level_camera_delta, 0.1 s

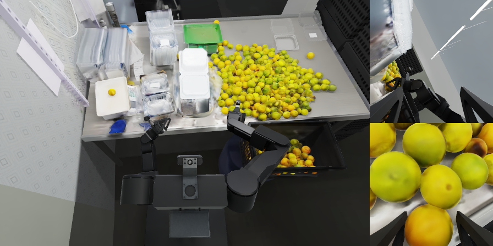R 356 1151 642, 36 82 45, 92 -24 -30, 60. L -90 1023 553, 72 -42 55, -18 -88 -44, 71. Camera 1403, 1 89 46, 100 -1 0

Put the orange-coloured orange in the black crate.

R497509495497500501501 L500500500500500500501
